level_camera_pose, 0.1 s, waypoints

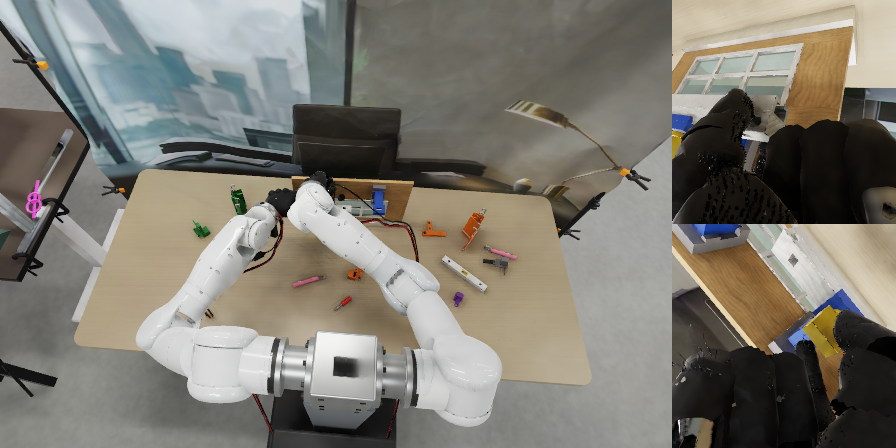R -17 1000 661, 24 97 0, -3 1 -100, 26, tips -23 -134 204, -18 -164 197, -21 -125 110, -6 -125 109, 8 -117 98. L -79 1050 665, 74 68 5, -12 6 99, 19, tips -11 128 204, -2 155 195, -19 123 108, -9 124 93, 8 116 92. Camera 1262, 2 86 50, 100 -2 0
R496750415524597500497501400026t500500500i500500500m500500500r500500500l500500500 L480762416574568505488506599019t500500500i500500500m500500500r500500500l500500500

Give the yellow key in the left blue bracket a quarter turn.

R496753415526597500496501400023 L480762416573568505489505599000t499501500
